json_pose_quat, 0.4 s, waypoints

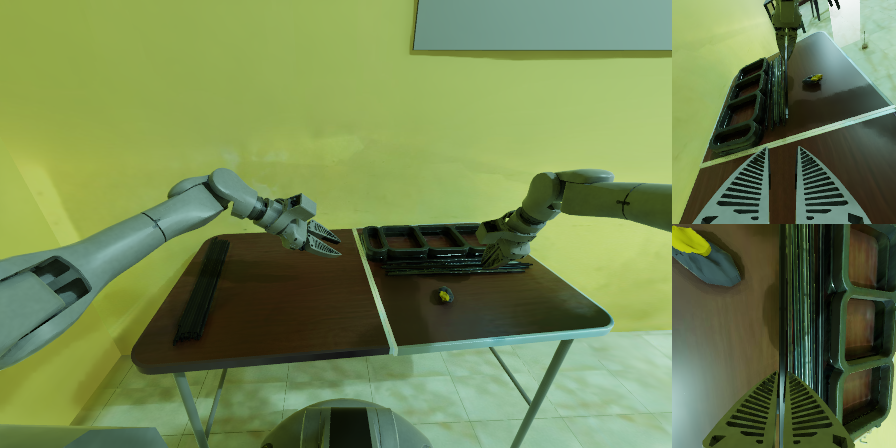R 453 -433 64, 43 1 -90, 90 3 43, 7. L 403 36 158, 32 -71 -63, -90 -4 -43, 34. Base. Camera -241 25 566, 89 1 -46, 1 -100 0
{"right": {"position": [0.453, -0.433, 0.064], "rotation": [0.153, 0.678, 0.702, 0.157], "gripper": 0.007}, "left": {"position": [0.403, 0.036, 0.158], "rotation": [0.120, 0.588, -0.684, 0.416], "gripper": 0.034}, "base": [0.000, 0.000, 0.000]}

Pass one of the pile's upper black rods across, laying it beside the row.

{"right": {"position": [0.454, -0.445, 0.042], "rotation": [0.153, 0.680, 0.700, 0.158], "gripper": 0.000}, "left": {"position": [0.402, 0.036, 0.156], "rotation": [0.121, 0.589, -0.684, 0.414], "gripper": 0.036}}
